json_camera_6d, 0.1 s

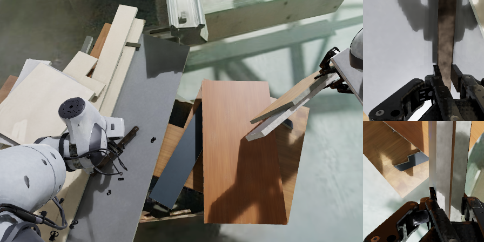R 405 -116 739, -22 18 96, -58 -82 2, 30. L -248 106 952, 7 41 91, -76 -57 31, 20. Camera 913, 0 -40 -92
{"right": {"position": [0.405, -0.116, 0.739], "rotation": [-0.785, 0.552, -0.282, -0.579, -0.815, 0.016], "gripper": 0.030}, "left": {"position": [-0.248, 0.106, 0.952], "rotation": [-0.646, 0.714, -0.270, -0.760, -0.570, 0.311], "gripper": 0.020}}

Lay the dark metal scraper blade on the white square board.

{"right": {"position": [0.412, -0.135, 0.732], "rotation": [-0.838, 0.498, -0.224, -0.536, -0.830, 0.157], "gripper": 0.000}, "left": {"position": [-0.252, 0.097, 0.930], "rotation": [-0.646, 0.712, -0.276, -0.761, -0.570, 0.310], "gripper": 0.000}}
